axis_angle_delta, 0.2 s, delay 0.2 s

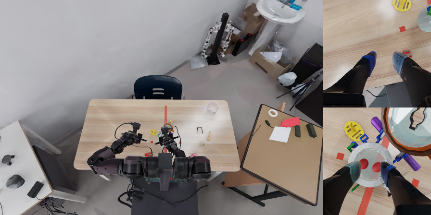R 297 11 102, 61 21 -77, 33 -94 0, 28. L 261 194 185, 40 -11 -91, -27 -96 0, 25. Camera -195 22 1337, 51 1 -86, 2 -100 0

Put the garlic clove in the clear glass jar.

right position: 0.0 0.0 0.9; gripper: 2.9
left position: 0.0 0.0 0.0; gripper: 2.4
